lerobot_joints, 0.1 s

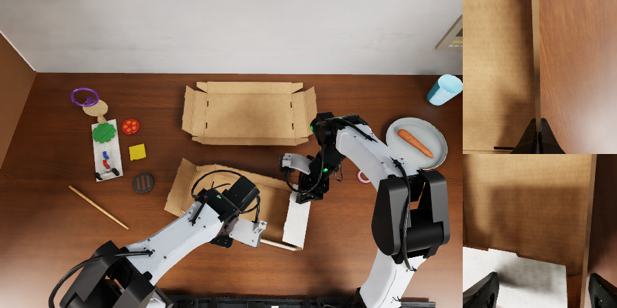R joints 12 117 84 -72 -22 -64, 301 -124 69, -31 33 -89, 89 -22 -39, 65. L joints -40 89 50 -49 -3 63, 197 87 54, 5 -1 -100, -97 25 -5, 3. Camera 42 55 868, 42 2 -91, 2 -100 -1
{"right_j1.pos": 11.5, "right_j2.pos": 117.1, "right_j3.pos": 84.4, "right_j4.pos": -72.2, "right_j5.pos": -22.1, "right_j6.pos": -64.5, "right_grip.pos": 68, "left_j1.pos": -39.6, "left_j2.pos": 88.6, "left_j3.pos": 50.4, "left_j4.pos": -48.8, "left_j5.pos": -2.7, "left_j6.pos": 63.5, "left_grip.pos": 3}

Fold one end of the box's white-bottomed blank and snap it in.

{"right_j1.pos": 11.9, "right_j2.pos": 117.3, "right_j3.pos": 84.2, "right_j4.pos": -72.2, "right_j5.pos": -21.9, "right_j6.pos": -64.6, "right_grip.pos": 67, "left_j1.pos": -39.6, "left_j2.pos": 88.6, "left_j3.pos": 50.4, "left_j4.pos": -48.8, "left_j5.pos": -2.7, "left_j6.pos": 63.5, "left_grip.pos": 0}
